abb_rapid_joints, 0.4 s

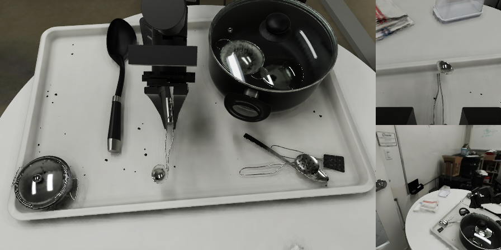R joints -3 164 117 12 -1 -1, 656 -34 68, 81 -3 -58, -3 -100 0, 13. Camera 901 0 539, -45 0 -89, 0 100 -1
MoveAbsJ [-3.2,164.4,116.9,12.0,-1.1,-0.6], vmax, fine, tool0;
g_MoveTo 12.6;

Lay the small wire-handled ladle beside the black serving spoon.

MoveAbsJ [-9.8,153.8,102.6,15.9,-5.7,-4.0], vmax, fine, tool0;
g_MoveTo 0.0;
